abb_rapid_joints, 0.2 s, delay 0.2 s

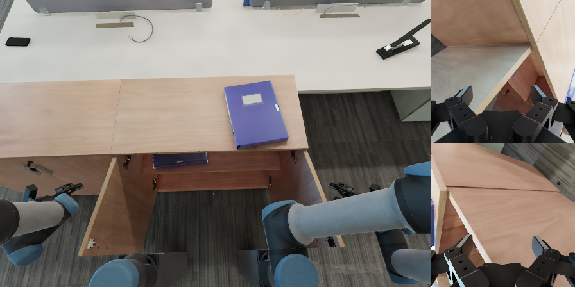R joints -267 -56 131 -131 -55 -49, 292 -543 383, 54 49 -68, -51 -45 -73, 85. L joints -133 -64 137 -163 -135 1, 301 513 462, 51 -48 -71, 51 -50 70, 85. Camera 76 -34 1442, 40 -1 -92, -3 -100 -1
T_ROB_R: MoveAbsJ [-266.9,-56.4,131.1,-130.8,-55.2,-49.0], vmax, fine, tool0;
T_ROB_R: g_MoveTo 84.6;
T_ROB_L: MoveAbsJ [-133.3,-64.0,137.5,-163.5,-134.7,1.1], vmax, fine, tool0;
T_ROB_L: g_MoveTo 84.7;

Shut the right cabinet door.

T_ROB_R: MoveAbsJ [-266.9,-52.2,130.7,-134.6,-55.3,-49.0], vmax, fine, tool0;
T_ROB_R: g_MoveTo 84.8;
T_ROB_L: MoveAbsJ [-133.2,-58.4,137.2,-168.0,-134.8,1.3], vmax, fine, tool0;
T_ROB_L: g_MoveTo 84.9;
